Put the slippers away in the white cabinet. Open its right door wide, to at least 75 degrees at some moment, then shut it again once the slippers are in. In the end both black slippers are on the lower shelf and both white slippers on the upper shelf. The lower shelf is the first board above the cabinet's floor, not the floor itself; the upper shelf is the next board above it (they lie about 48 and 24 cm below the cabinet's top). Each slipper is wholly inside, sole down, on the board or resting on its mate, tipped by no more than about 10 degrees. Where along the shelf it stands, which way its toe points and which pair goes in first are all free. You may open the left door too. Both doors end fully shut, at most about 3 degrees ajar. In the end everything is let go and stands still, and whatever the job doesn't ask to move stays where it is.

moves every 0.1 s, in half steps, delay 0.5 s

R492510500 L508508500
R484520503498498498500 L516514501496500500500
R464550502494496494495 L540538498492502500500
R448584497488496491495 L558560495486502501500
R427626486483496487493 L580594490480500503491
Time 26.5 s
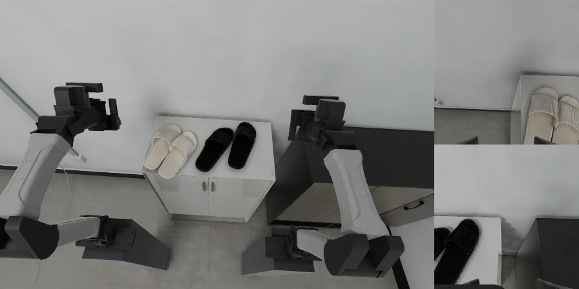C558 R577658365504565576600498496074 L409656373503565576600499497073

R419648478483498483500 L591628481474498505491
R416660466485500479491 L599646471472496509492
R420664458487502477500 L596644463477492513500
R425662444491504476491 L592638455483490517492
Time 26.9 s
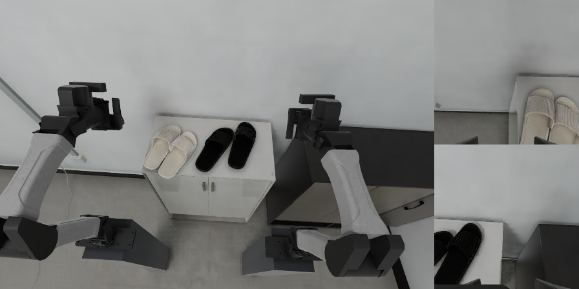C558 R573658367503562578600497499069 L413656373505563578600498495073

R431656435497504476500 L588634452489490519500
R436650421501502478490 L581632442493490518491
R444646411505502480495 L577630436499490518500
R457640402507500486491 L573628428505490518491
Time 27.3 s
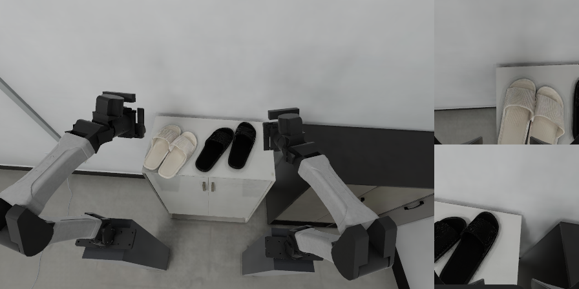C558 R556676366500563578599489508058 L432669372510568573599499488059

R469634397510500492500 L568626423509490516500
R491626402506504498500 L558628417511490513494
R504622410504506502500 L552626417515492511500
R520614421500510506500 L540626426516490507500
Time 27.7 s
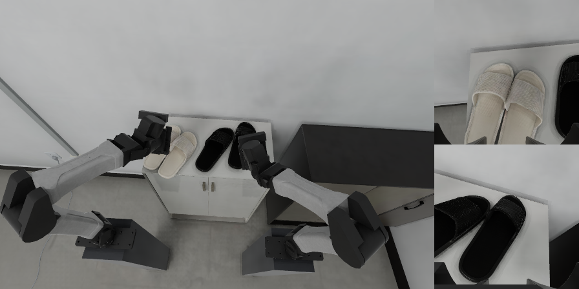C558 R538697358499559581597481515045 L453685365509570571599503484048

R528608425498510508500 L533624432518490503500
R537598430495510510500 L516624449516486501500
R539590432493510512500 L504624462514484499500
R541574442491508512500 L495624472512484499500
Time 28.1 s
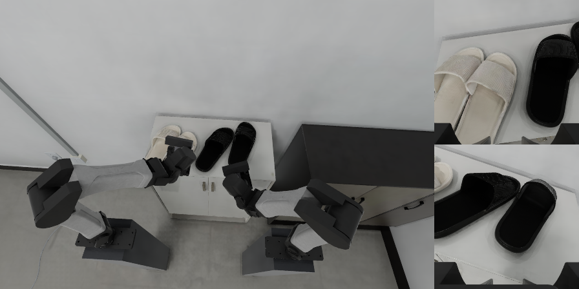C558 R526716344493552585596482520039 L471702353510565575598506482040

R539562448491508510500 L491624474512486499500
R538544460492506506500 L489610475510492502500
R532534466494504502500 L491592474508496504500
R531522476496504498500 L491564480506498504500
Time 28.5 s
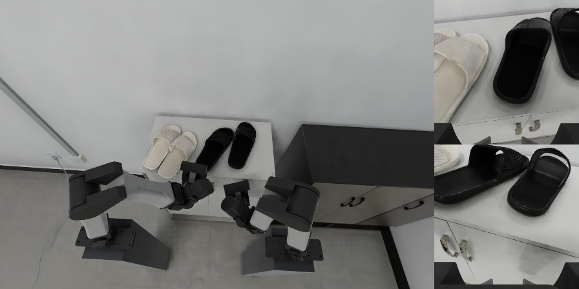C558 R525731334489550586598491518039 L484719342513557581598503482040

R529516483496504494500 L493546484506498504500
R527510489498504494500 L492528492504498504500
R525510489498502494500 L488522495502498506500
R525510489498502494500 L484518497502498506500
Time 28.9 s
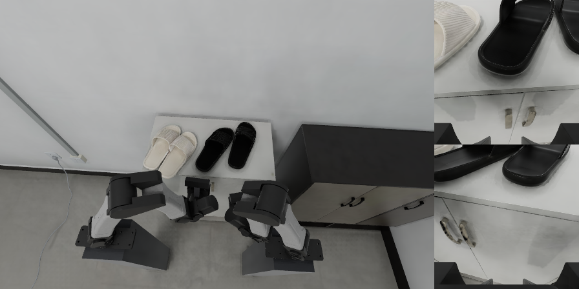C558 R527738327486551585599500517039 L488736339512552584599499486040

R525510489498502492500 L484518497502498508500
R521508489498502494500 L482520495502498508500
R514504493 L482520495500500508500
R508504496 L482518495500500508500
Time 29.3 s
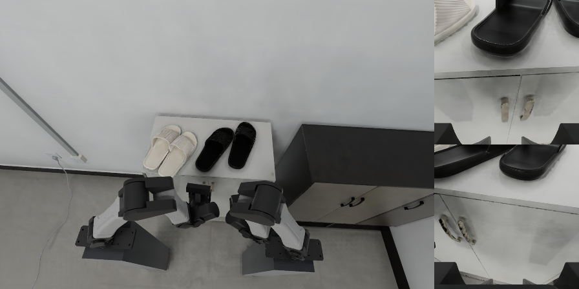C558 R527739326486551585599502516039 L489741337513550585599498486040

R504502498 L486510497
L488506499
L492504498
L492504498
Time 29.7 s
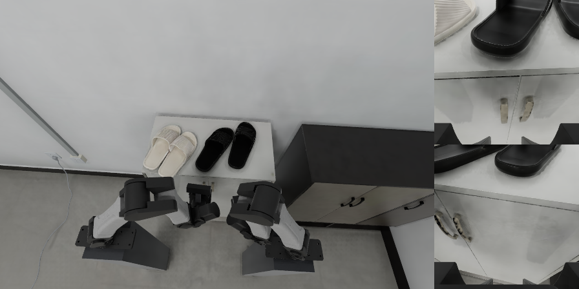C558 R529740325487552584599500515039 L489742337512550586599498487040

L492504498
L492504498
L494504498
hold
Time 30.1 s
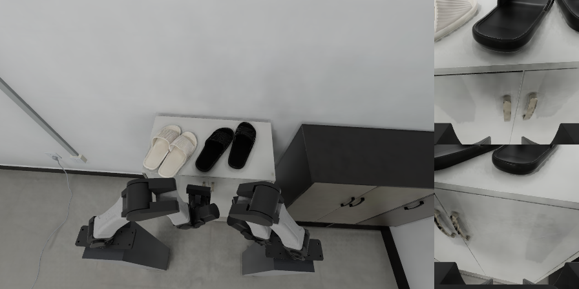C558 R530741325488552584599499515039 L488743337511549586599500487040

hold
hold
hold
L504504504
L506510510
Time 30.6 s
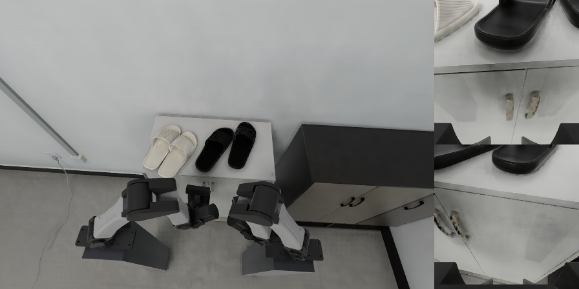C558 R530741325488553584599499515039 L487744336511550586599501487040

L513524527
L522534545
L525534559
L521530565
L519522553
L516518539
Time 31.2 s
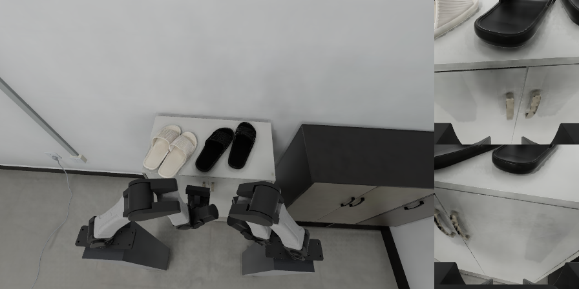C558 R530741325488553584599499515039 L487745336511549586599501487040

L515510525496504500500
L517502517
L519498513
L519496513
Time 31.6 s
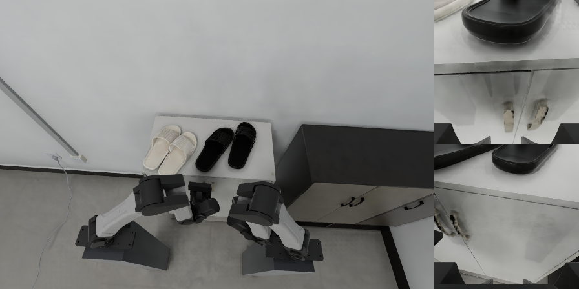C558 R530741325488553584599499515039 L489751344510548587599501488040

L517496511
L515498511
L512498509498502496460
L506500506500502498460
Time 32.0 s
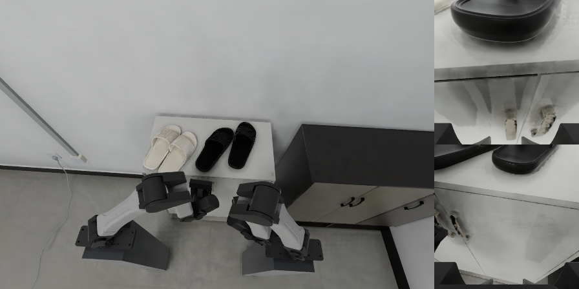C558 R530741325488553584599499515039 L489753347510549587599503487040

L504500502500502500476
L504500502500502500489
L504500502500502498489
L504500502500502498489
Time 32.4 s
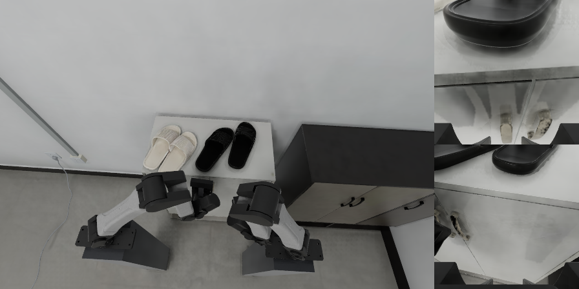C558 R530741325488553584599499515039 L490753348511550586599501487032

L504500502
L504500502
L503500488498504500490
L501500476498508500490
R490502504 L491500438496518500490
R480504509 L479500407494526500490
R461508518502504500500 L462498374492536506490
R447510525502506502500 L451498362490538506490
R424510538504510504505 L437496367490538506490
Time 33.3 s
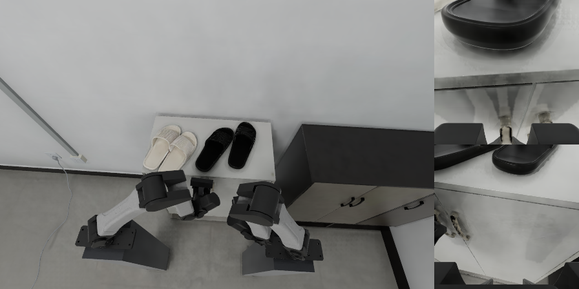C558 R530741325488553584599499515039 L490753348511550586599501487012

R412514544504514506505 L430496375490538504490
R408520551506516506505 L424494390492536504490
R414528550506516504500 L423494400492532504490
R432534549504514500500 L438492427494524502522
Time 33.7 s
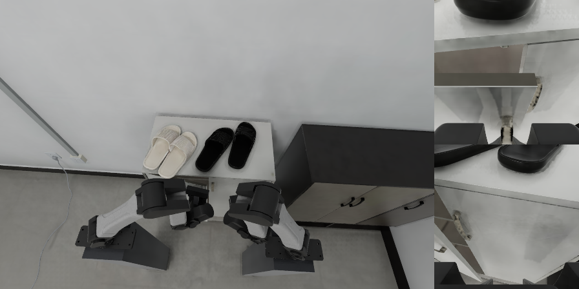C558 R527742326489553584599497514039 L487753335522551583597500474011

R442536551504514500500 L457492450494516500522
R465538552502512498500 L479492475498508498525
R483542555502512498500 L493492486498502496505
R508542550500510494500 L493490488
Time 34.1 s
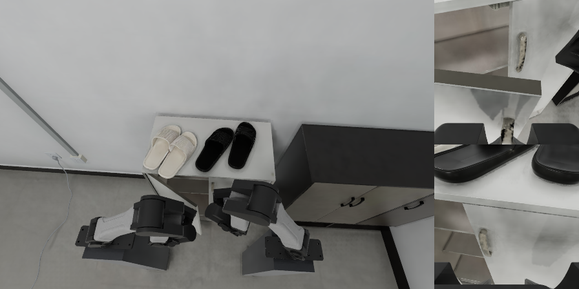C558 R510744334493551585600499509044 L475753316538555575589501454011

R522540541498506492500 L489488485
R523532525498502492500 L483480477
R517526513498500494500 L481468471
R512526505496500494500 L487458473500498490500
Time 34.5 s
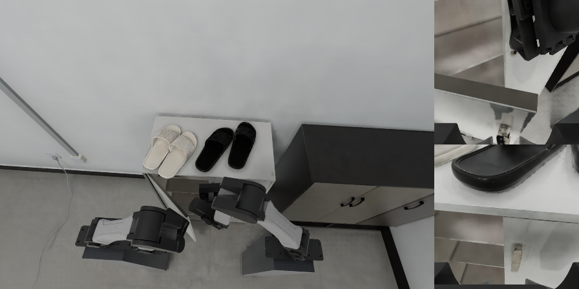C558 R497747341495549587600502505045 L469753308543557570584502446036

R512526503496500494500 L493456474501496486500
R512526503496500494494 L493464484501494488500
R514526501496500494494 L494470490503494488500
R514520501496500494460 L498476498503494488500
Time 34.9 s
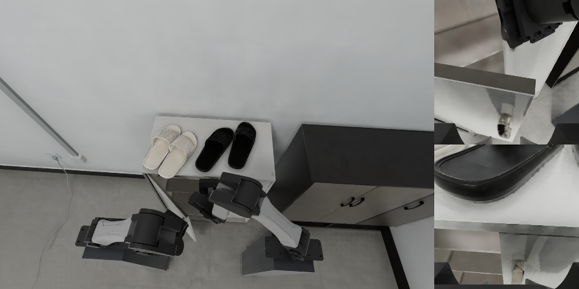C558 R498749347498548587600501501045 L467753306543559568583504445037

R508510504498500498463 L498478500504494490500
R502504502500500500475 L496480502504496492500
R492502500498498504489 L498480502504496492500
R492502500498498504489 L498482502504498494500
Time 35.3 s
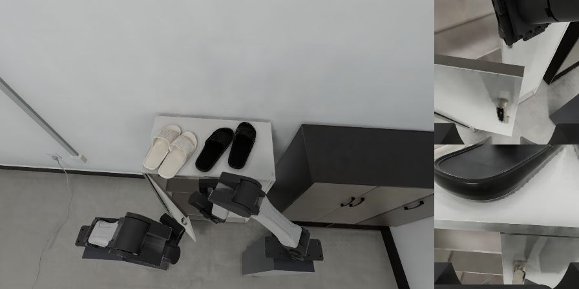C558 R498751347499549587600500502037 L465749301544560567583503444037

R492502500498498504489 L500482500504498494500
R492502500 L500486502502498494500
R492502500 L498490502
R491502488498494504490 L498496502
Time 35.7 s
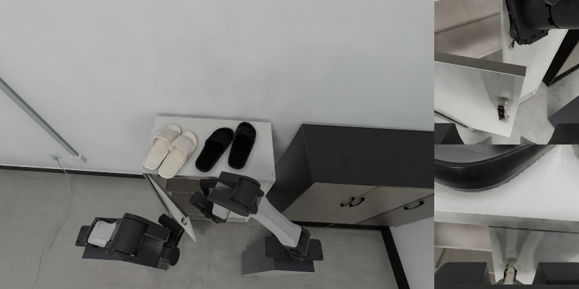C558 R500752347501549587600497501012 L465749301543559568584502445037

R493502476498492504490
R497502440494482502490 L506498498
R506502410492476500490 L504500498
R518502375490466498490 L504500498
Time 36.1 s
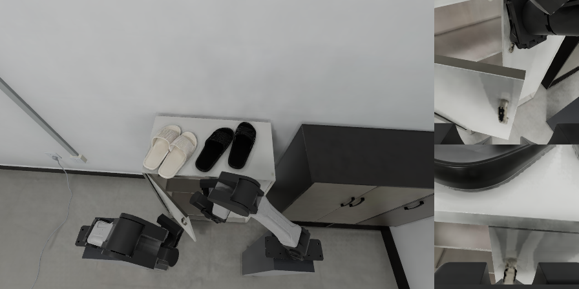C558 R500752347501549587600497501012 L464747301544557569584501446037

R527500360490462496490
R541500362490462496490
R550498367490462496490
R556498381490466496490
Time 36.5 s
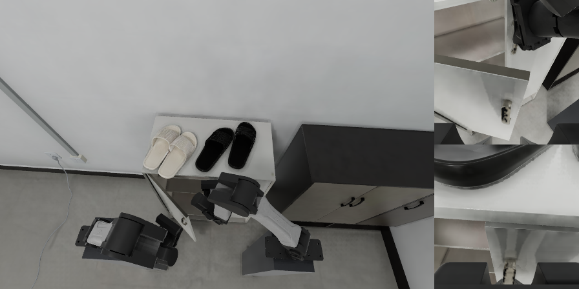C558 R500752345497549587600500504011 L464747301544557569584500446037

R559496393490468496490
R544494424492476498522
R531494446494484500522
R513494471496492504525
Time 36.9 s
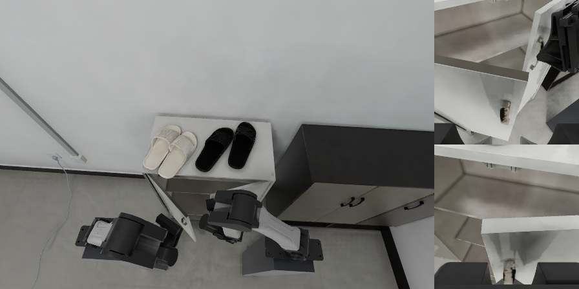C558 R505752324481552583597499523011 L465747301544557569584500446037

R503492484498498506505
R506494492
R508494492
R508496492
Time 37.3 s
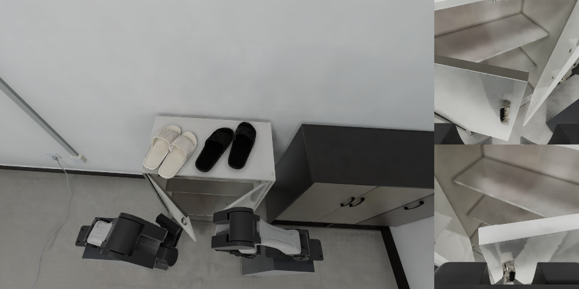C558 R514753309469557576592497540022 L465747301545557569584500446037

R508494494
R508494496
R504494500
R498494500
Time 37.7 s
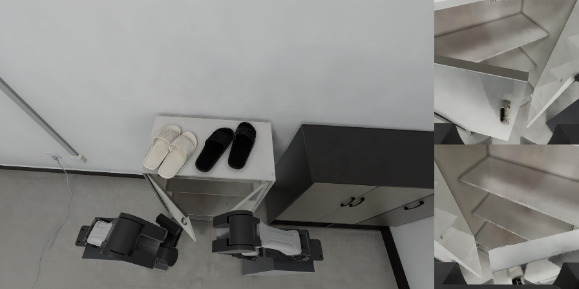C558 R514752307466557575591499542037 L465747301545557569584500446037

R496494502
R494494502
R496494502
R496496502
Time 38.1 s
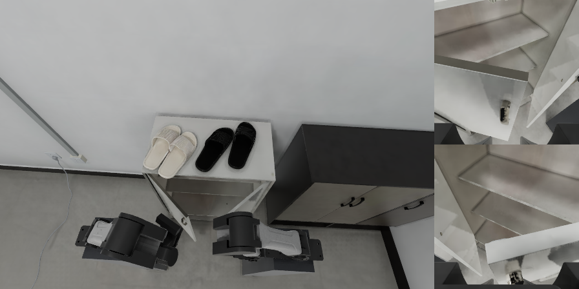C558 R515753306466557575591499542037 L465747301545557569584500446037

hold
hold
hold
R502496496
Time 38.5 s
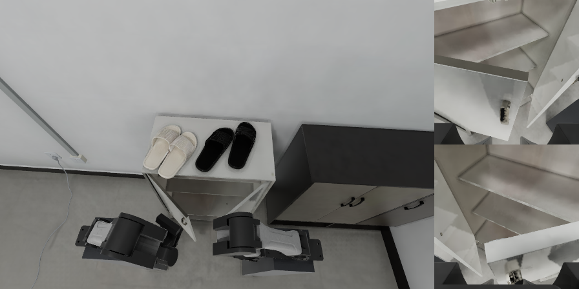C558 R515752306466557575591499542037 L465747301545557569584500446037

R504490494
R505476488
R509466484
R511456481496500504494
R511450481494500504494
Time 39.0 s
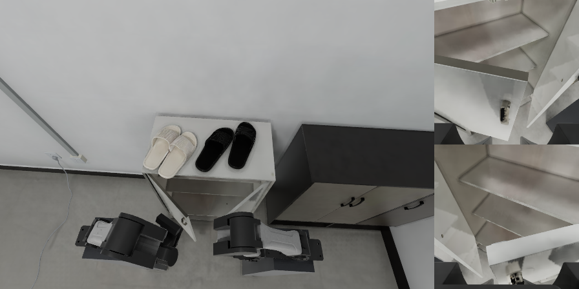C558 R515752306466557575591499541037 L465747301545557569584500446037

R509450484494500504494
R509452486492500504500
R505454488490498504495
R507458490488498503500
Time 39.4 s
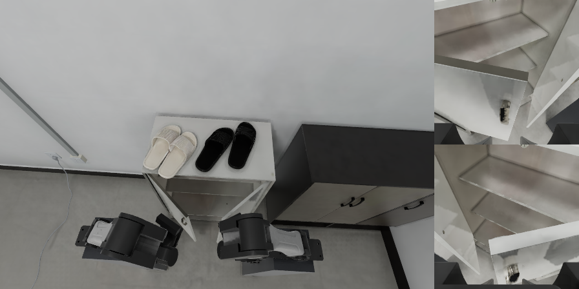C558 R517748304467557575590497543036 L465747301545557569584500446037

R505462490486494499500
R506466492484494497500
R506466496482490495494
R506464500480488491494
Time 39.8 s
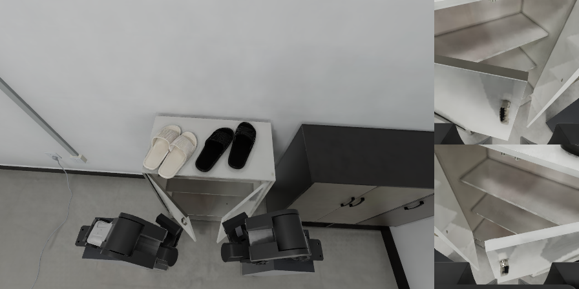C558 R521739302467559574590496543027 L465747301545557569584500446037

R500464504477484487495
R488462507475478487500
R469458516473472489494
R461456522473466487500
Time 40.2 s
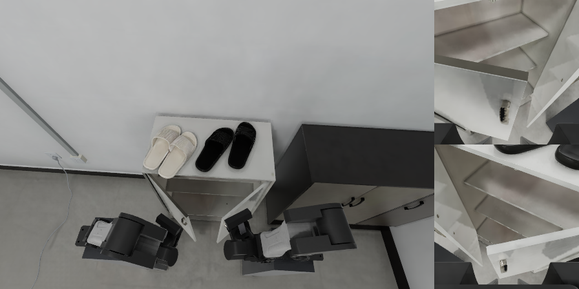C558 R522730301466562570590498545023 L465747301545557569584500446037

R456462534471458483495
R450466543469452482500
R446482547469446480500
R448498547469442480500
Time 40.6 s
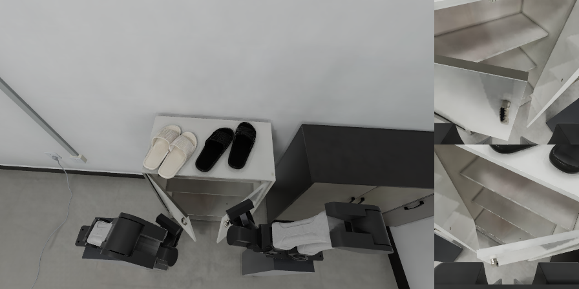C558 R525724303469571563588497547015 L465747301545557569584500446037

R454524540471444479500
R458538540473446483500
R467560530475452485500
R475576523479458487500
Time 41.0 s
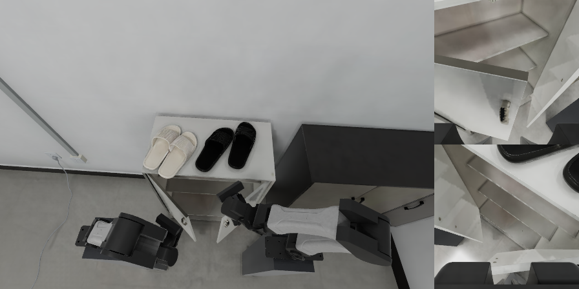C558 R520717311470582549582496557009 L465747301545557569584500446037

R483576511484466491491
R490566504488474495491
R507538486492482498500
R522518467494490502500
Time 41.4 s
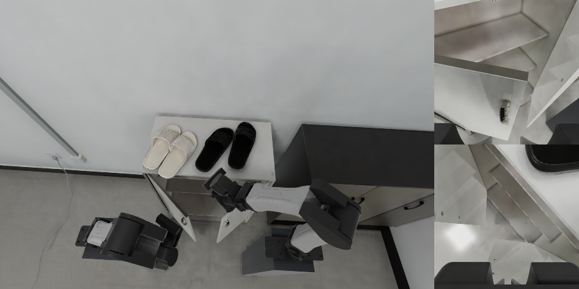C558 R514721319472591531568496574009 L465747301545557569584500446037

R558512449492498496500
R581508438490506493500
R585504446490510491500
R594506449487514489500
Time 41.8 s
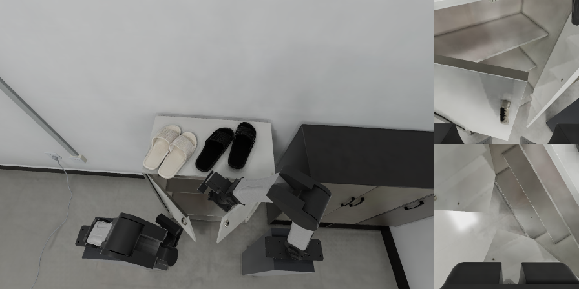C558 R513732320475595520556498583000 L465747301545557569584500446037

R563504469492510492500
R529502489494508498500
R506502500498506502500
R504502500
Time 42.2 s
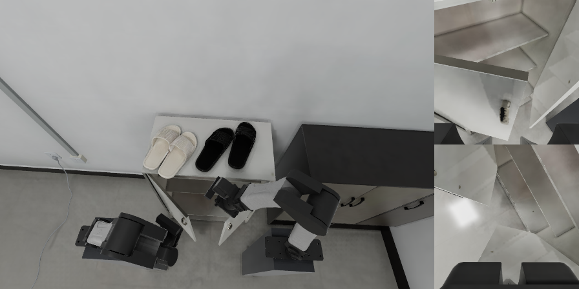C558 R522733314477596517555498583000 L465747301545557569584500446037

R504502500
R504504500
R504504500
hold
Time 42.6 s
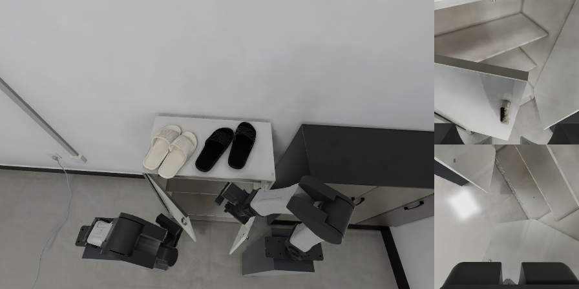C558 R531733308481597514557499582000 L465747301545557569584500446037

hold
hold
hold
R530500493496504494500 L500494500
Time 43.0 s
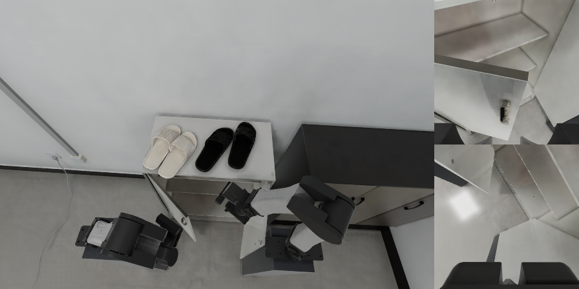C558 R531733308481597515558499581000 L465747301545557569584500446037

R561500485492508490500 L500490500
R581500486489512489500 L500476500
R582500490490510491500 L502464500
R568498499492504492500 L506448502498500496500
R560498503492500492500 L504442502496500498500
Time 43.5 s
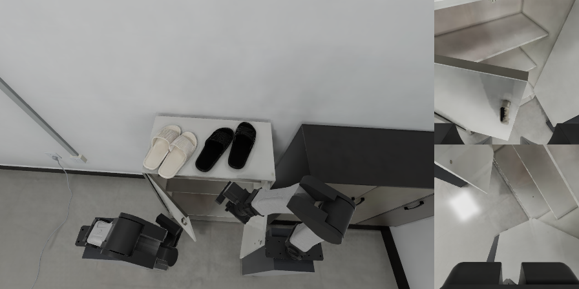C558 R532733308482597515560499580000 L465747301545557569584500446037

R536492504496496494500 L502438506
R518486503496494496500 L504438506494500496500
R500466504498492498500 L500440510
R490448506500494498500 L499440512
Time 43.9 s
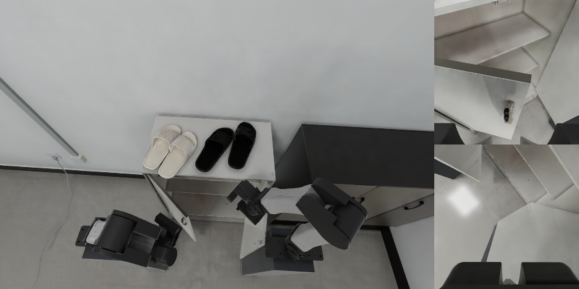C558 R545733306489599511568500573000 L463744301543558569584502446037

R483432513504494498514 L501436514498502498500
R479426517506494500506 L503432518
R467436522512486495510 L511426521502504498500
R455444524516480493500 L517422525504506496500
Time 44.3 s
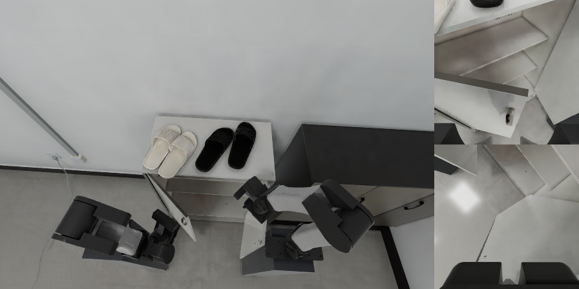C558 R551732306491599507570501571000 L462735302543559568584501446037

R443454519521470485519 L534418532508508492500
R439458515525466479512 L542414538511510489500
R434462509533460472519 L533428552512502495500
R432464509539460470512 L525438563512494497500
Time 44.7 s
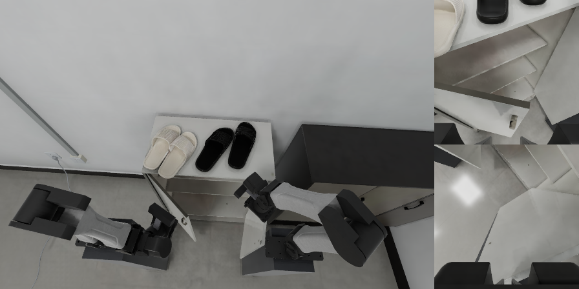C558 R551723304494600503569502572008 L461725304543560567584501445037

R426462506547458472515 L534444576510486500506
R420460504553458475507 L544442584510482498506
R414456496559454479505 L571442591508482500508
R409454490563452483500 L585448592506484504500
